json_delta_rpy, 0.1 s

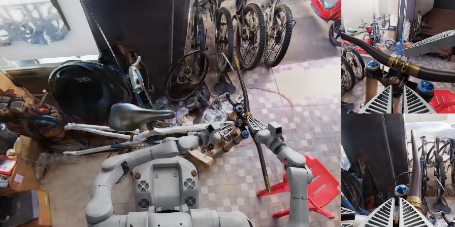R 511 -450 1262, 83 30 -47, 26 -95 -14, 7. L 485 -350 1227, 43 -82 -37, -87 -48 7, 17. Camera 18 7 2434, 42 -2 -91, -3 -100 1

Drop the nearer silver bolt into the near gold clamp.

{"right": {"position": {"x": -0.2, "y": 0.7, "z": -2.2}, "rotation": {"roll": -0.3, "pitch": 0.0, "yaw": 0.1}, "grip": 0.00}, "left": {"position": {"x": -0.1, "y": -0.4, "z": -0.2}, "rotation": {"roll": 0.6, "pitch": -0.8, "yaw": -0.4}, "grip": 0.15}}
